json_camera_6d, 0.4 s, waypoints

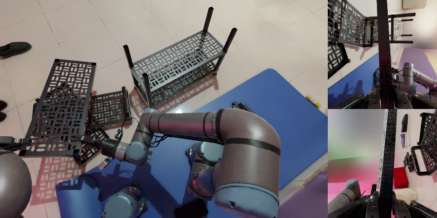R -367 132 731, -96 -27 1, -13 49 86, 24. L -560 136 682, 93 -7 36, 28 -49 -83, 24. Camera 1003, 0 -40 -92
{"right": {"position": [-0.367, 0.132, 0.731], "rotation": [0.241, -0.830, 0.503, -0.126, 0.487, 0.864], "gripper": 0.024}, "left": {"position": [-0.560, 0.136, 0.682], "rotation": [-0.234, -0.871, 0.433, 0.285, -0.487, -0.826], "gripper": 0.024}}

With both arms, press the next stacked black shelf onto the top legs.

{"right": {"position": [-0.378, 0.129, 0.704], "rotation": [0.266, -0.808, 0.526, -0.198, 0.488, 0.850], "gripper": 0.000}, "left": {"position": [-0.571, 0.128, 0.653], "rotation": [-0.206, -0.869, 0.449, 0.244, -0.490, -0.837], "gripper": 0.000}}
